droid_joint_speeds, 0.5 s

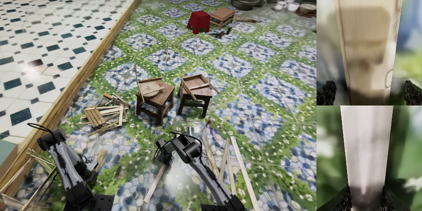R joints 39 170 99 -19 0 63, 325 -45 -281, 0 0 -100, -40 -92 0, 31. L joints 42 161 47 25 -1 49, 169 459 -278, 0 1 -100, -13 -99 -1, 72. Camera -87 15 843, 65 2 -76, 8 -100 3

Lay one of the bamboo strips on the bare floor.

[0.00, 0.00, 0.00, 0.00, 0.00, 0.00, 0.81, 0.00, 0.00, 0.01, -0.01, 0.00, 0.00, 0.24]
